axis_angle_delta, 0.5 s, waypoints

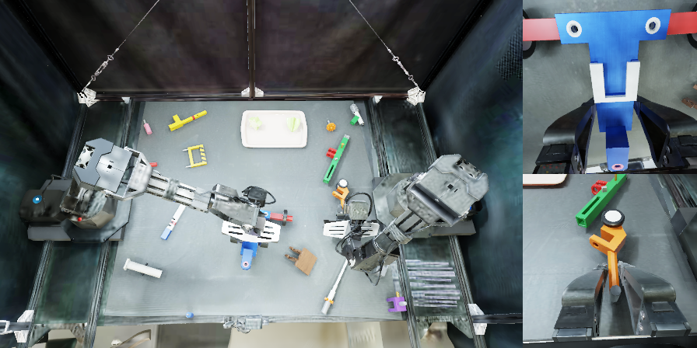R -1 -275 29, 87 -4 -50, -3 -100 2, 11. L -104 8 32, 1 0 -100, -17 -99 0, 44. Camera -319 -5 974, 41 -2 -91, -2 -100 2

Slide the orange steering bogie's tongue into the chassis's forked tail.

right position: 0.0 0.0 1.2; rotation: 0.51 -0.17 -0.84 0.2; gripper: 0.0
left position: 0.0 0.0 0.0; gripper: 0.0
